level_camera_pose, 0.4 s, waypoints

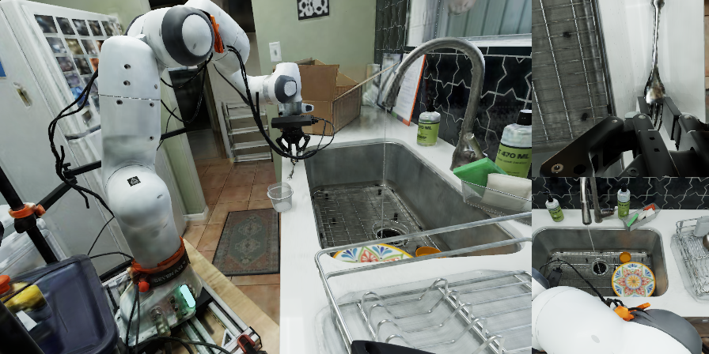R 59 394 954, -2 100 -8, -98 0 22, 20. Camera 659, -6 43 90, 99 14 0
R515598488498600492402500522020

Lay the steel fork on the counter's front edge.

R516599489498600492402500522003
